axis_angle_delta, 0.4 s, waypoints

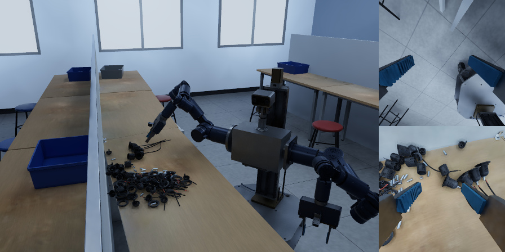R 389 -597 150, 37 -47 -80, -78 -62 0, 69. L 469 436 -39, 11 2 -99, 2 -100 -2, 92. Base. Head 0 12. Camera 1683 621 871, -77 -54 -34, -57 82 0

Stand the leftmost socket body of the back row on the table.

right position: 0.0 0.0 0.0; rotation: -0.44 0.82 -0.37 0.1; gripper: 6.8
left position: 0.0 0.0 0.0; rotation: -0.24 -0.48 0.84 0.1
base: 1.9 0.5 2.2
